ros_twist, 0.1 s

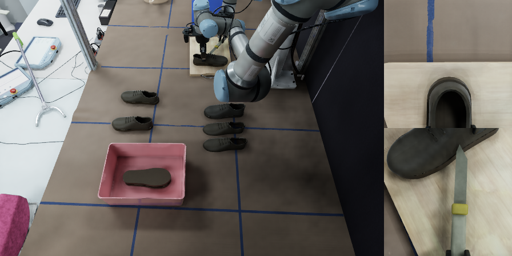R 256 -204 51, 12 22 -97, 88 -47 0, 18. L 362 -41 60, -7 -1 -100, 4 -100 1, 47. Camera 382 1123 1031, 2 -57 -82, -100 -3 -1

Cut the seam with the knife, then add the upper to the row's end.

right_twist: {linear: {x: -0.055, y: -0.010, z: -0.002}, angular: {x: 0.00, y: 0.00, z: 0.00}}
right_gripper: {position: 0.000}
left_twist: {linear: {x: 0.000, y: 0.000, z: 0.000}, angular: {x: 0.00, y: 0.00, z: 0.00}}
left_gripper: {position: 0.007}
